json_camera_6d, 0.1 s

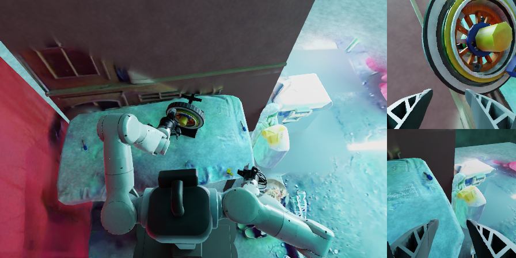R 322 208 1271, 29 -44 85, 94 29 -17, 40. L -115 -89 1256, 21 -61 77, -40 66 64, 45. Camera 1320, 0 -50 -86
{"right": {"position": [0.322, 0.208, 1.271], "rotation": [0.174, -0.850, -0.497, 0.941, 0.293, -0.172], "gripper": 0.040}, "left": {"position": [-0.115, -0.089, 1.256], "rotation": [0.891, 0.441, 0.104, -0.401, 0.660, 0.635], "gripper": 0.045}}

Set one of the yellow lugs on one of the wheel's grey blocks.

{"right": {"position": [0.322, 0.208, 1.271], "rotation": [0.174, -0.850, -0.497, 0.941, 0.293, -0.171], "gripper": 0.040}, "left": {"position": [-0.177, -0.070, 1.313], "rotation": [0.995, 0.050, -0.088, 0.001, 0.865, 0.501], "gripper": 0.045}}
